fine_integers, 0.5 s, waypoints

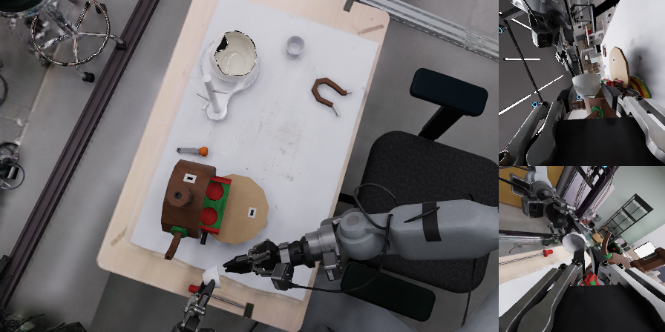R 360 -118 192, 61 75 -24, 68 -36 64, 14. L 373 -68 167, 20 -98 9, 19 -5 -98, 51. Camera 399 -233 1037, 8 -11 -99, -78 -62 1
36030,-11790,19234,-16639,-17181,-18682,1425,37348,-6816,16729,-197,19477,-20991,5065

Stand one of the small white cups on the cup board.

37855,-9494,18566,-16437,-17510,-18790,1358,37204,-6840,16896,-425,19440,-21107,963
